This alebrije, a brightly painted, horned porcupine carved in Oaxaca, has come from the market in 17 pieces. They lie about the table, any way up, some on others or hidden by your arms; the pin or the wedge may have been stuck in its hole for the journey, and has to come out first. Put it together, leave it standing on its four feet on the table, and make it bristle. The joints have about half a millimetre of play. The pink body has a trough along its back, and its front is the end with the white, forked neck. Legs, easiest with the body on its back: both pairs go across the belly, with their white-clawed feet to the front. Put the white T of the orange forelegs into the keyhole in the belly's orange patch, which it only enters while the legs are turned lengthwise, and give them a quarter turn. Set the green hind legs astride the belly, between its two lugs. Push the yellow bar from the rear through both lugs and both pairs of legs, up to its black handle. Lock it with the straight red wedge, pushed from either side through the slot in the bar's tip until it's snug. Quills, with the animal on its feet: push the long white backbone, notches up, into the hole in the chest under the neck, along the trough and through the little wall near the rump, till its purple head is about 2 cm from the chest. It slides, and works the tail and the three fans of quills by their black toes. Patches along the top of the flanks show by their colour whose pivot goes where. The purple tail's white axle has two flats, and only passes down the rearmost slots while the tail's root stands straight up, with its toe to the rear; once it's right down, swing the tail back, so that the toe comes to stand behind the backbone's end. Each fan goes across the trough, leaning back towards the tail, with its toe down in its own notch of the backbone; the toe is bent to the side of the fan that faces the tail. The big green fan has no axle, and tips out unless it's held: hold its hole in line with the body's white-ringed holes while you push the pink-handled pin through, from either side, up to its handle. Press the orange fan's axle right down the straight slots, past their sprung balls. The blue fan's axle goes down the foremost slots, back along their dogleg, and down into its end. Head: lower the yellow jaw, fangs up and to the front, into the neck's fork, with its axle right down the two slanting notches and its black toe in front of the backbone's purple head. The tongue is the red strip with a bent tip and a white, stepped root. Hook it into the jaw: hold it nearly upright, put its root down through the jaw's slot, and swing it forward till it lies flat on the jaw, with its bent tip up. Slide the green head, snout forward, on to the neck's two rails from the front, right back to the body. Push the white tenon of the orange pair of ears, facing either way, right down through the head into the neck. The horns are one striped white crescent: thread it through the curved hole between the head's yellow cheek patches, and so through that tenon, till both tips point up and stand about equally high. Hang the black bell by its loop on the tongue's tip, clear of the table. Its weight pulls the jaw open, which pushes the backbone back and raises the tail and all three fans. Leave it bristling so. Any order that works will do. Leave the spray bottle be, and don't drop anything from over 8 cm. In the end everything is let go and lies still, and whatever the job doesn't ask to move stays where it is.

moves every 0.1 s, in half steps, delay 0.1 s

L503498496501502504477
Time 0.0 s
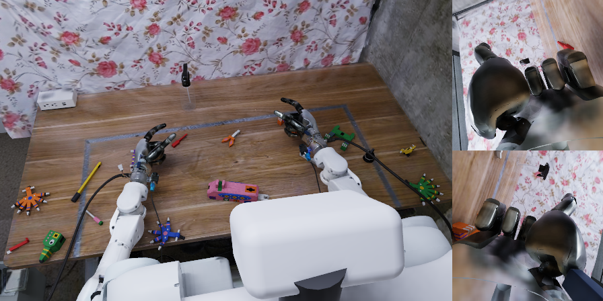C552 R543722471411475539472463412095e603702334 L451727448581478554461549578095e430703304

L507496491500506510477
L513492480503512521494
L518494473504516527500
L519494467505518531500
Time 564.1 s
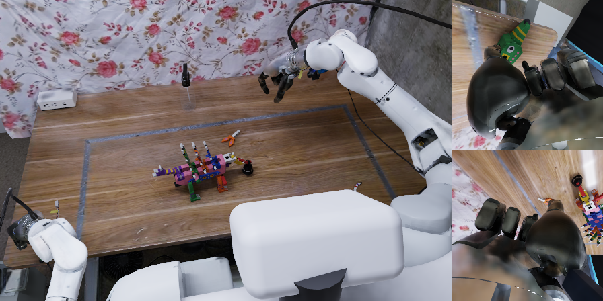C552 R534690454490599488545494411037e618655368 L365748364499600500404499529057e418690259

L504512503
L502514502
L504512503
L504506503
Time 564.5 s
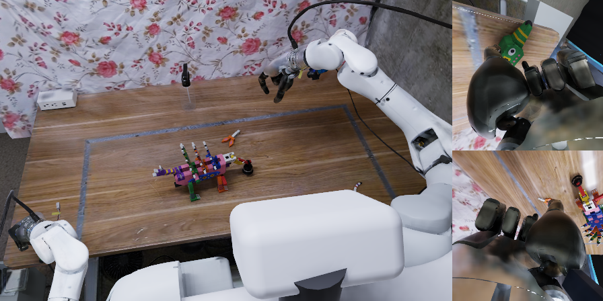C552 R534690454490599488545494411037e618655368 L365750364499600500404499529057e418691259

L502504502
L500502502500500500460
L502502502500500498460
L502500502500502498465
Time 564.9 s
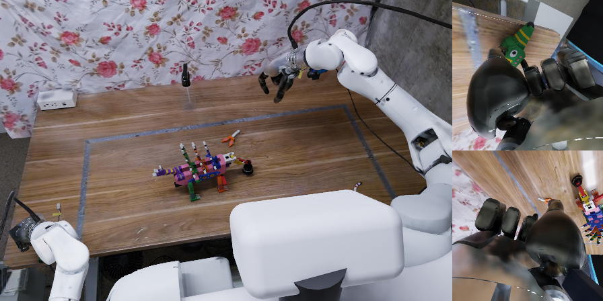C552 R534690454490599488545494411037e618655368 L366751364499600500404499529039e419692259

L502500502500502500465
L502500502500500500465
L500500500
hold
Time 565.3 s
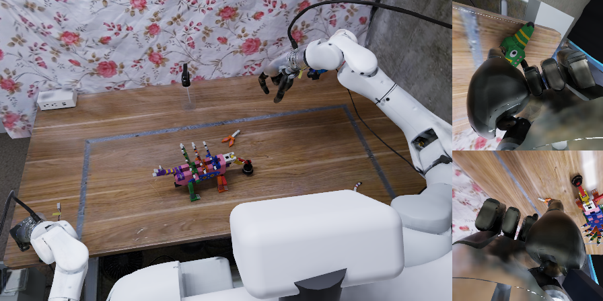C552 R534690454490599488545494411037e618655368 L366751364499600500405499530039e419691259

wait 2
L500494500
L500486500
L500470502
L498452502
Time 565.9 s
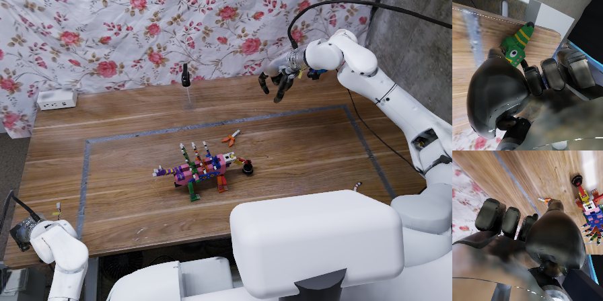C552 R534690454490599488545494411037e618655368 L366750364500600499404500530039e418691259

L495438503
L497432504
L500422502
L502416502
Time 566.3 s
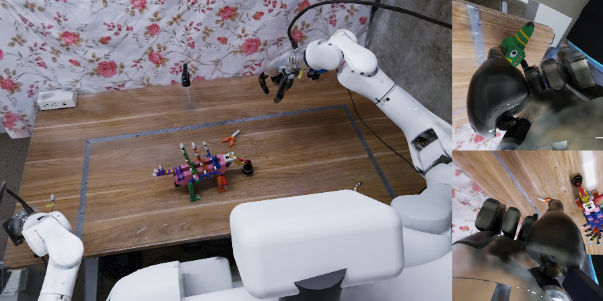C552 R534690454490599488545494411037e618655368 L366739364501600499404501529039e415687259

L522414501498508498490
L543418499495514493490
L557436499495518493490
L562452502495518493490e471452491
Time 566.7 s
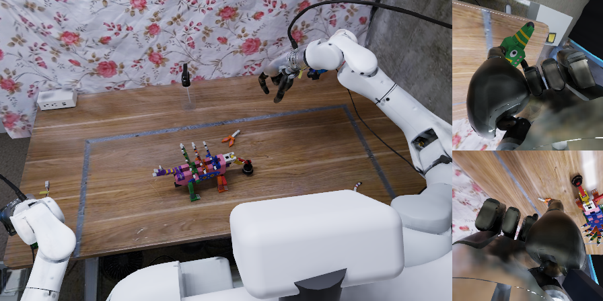C552 R534690454490599488545494411037e618655368 L372724363505600497406505534039e410681258

L567464500493518491490e469446493
L536474500496512497490
L538478502497514495490
L558478503495520491490e480462497
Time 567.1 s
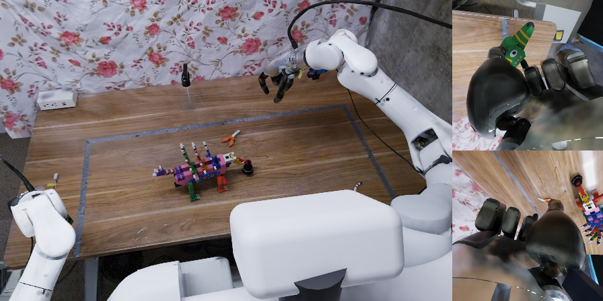C552 R534690454490599488545494411037e618655368 L383718363510599493411512543039e405674257

L568470508495524491490e476452498
L536478504496514497490
L540482504498516498490
L558480507497524493490e488470498
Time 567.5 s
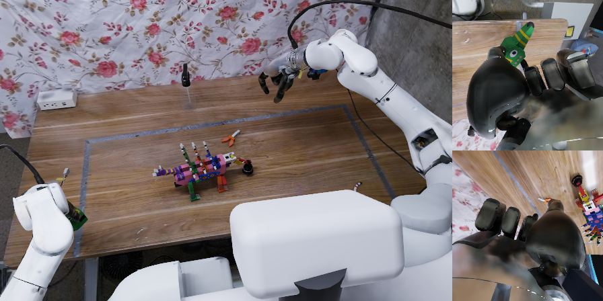C552 R534690454490599488545494411037e618655368 L394714364515598489418519553039e402668257

L564476508497526491490e484462501
L559476509499526496490
L566480508499528496490
L559482509501526496490
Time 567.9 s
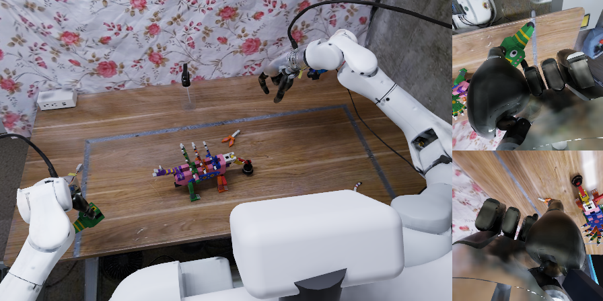C552 R534690454490599488545494411037e618655368 L406711365519597484429525566039e400664258

L556478515503526496490e487468508
L564476516503530494490e484462512
L549484508500526500490
L551488508500528500490
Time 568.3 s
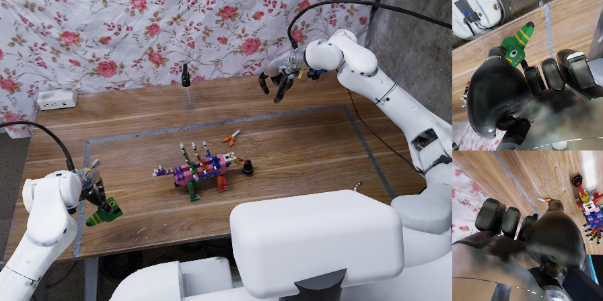C552 R534690454490599488545494411037e618655368 L419707367519596481444527578039e399660259

L565486514502532498490
L548486514502524498490
L550486514504526501490e489476521
L562484518504534501490e488472526
